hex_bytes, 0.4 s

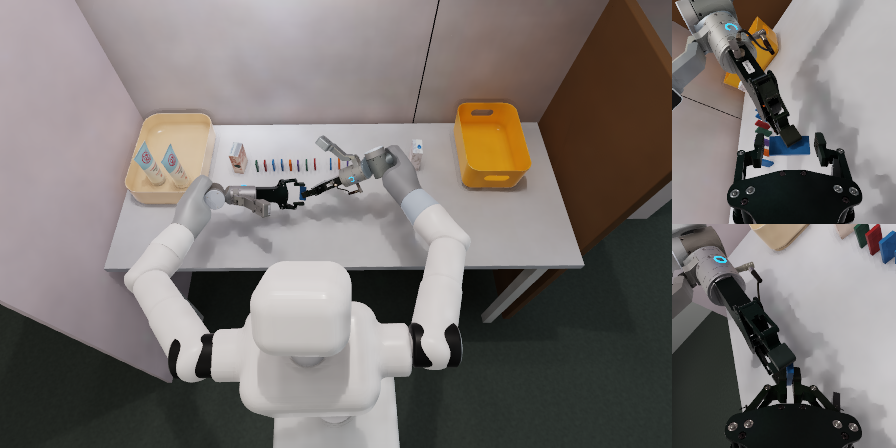R -103 1073 730, -86 51 -5, 31 60 73, 6. L -123 1068 726, 96 22 16, -8 78 -61, 55. Camera 1184, -1 87 50, 100 1 0

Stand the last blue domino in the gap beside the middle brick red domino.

80B95F7D1774844819FFF89B80777689C784747283
